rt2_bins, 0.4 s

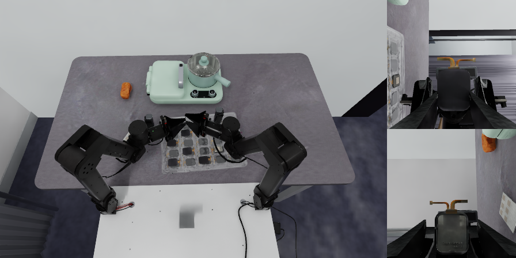R 304 -11 172, 44 90 0, -1 1 -100, 54. L 289 9 172, 41 -91 -1, 1 0 100, 34. Camera -145 -11 916, 48 -3 -88, -3 -100 2

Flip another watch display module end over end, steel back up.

0 128 128 128 128 128 128 104 128 128 128 128 128 128 175
